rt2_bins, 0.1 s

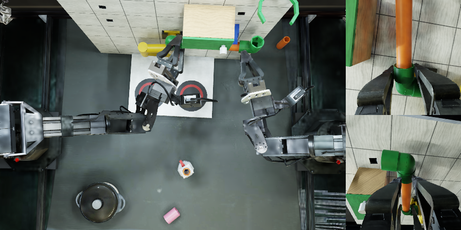R 201 -164 279, 99 16 -4, -1 -16 -99, 14. L 245 -9 253, 89 -45 5, -5 -21 -98, 28. Camera -2 0 949, 9 1 -100, 1 -100 -1

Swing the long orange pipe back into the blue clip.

0 129 128 128 127 128 132 204 128 128 128 128 128 128 255
